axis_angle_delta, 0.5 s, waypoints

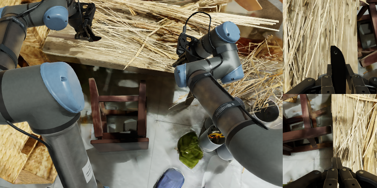R 666 -3 72, -1 46 -89, 100 3 0, 1. L 716 387 93, 1 -30 -95, -100 -4 0, 24. Camera 136 35 1010, 36 8 -93, 21 -98 0

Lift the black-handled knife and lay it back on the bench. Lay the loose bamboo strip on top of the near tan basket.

right position: 0.3 21.8 0.9; rotation: -0.93 0.26 0.25 2.2; gripper: 0.0
left position: 0.9 -0.3 0.3; rotation: -0.56 -0.09 -0.83 1.4; gripper: 0.0
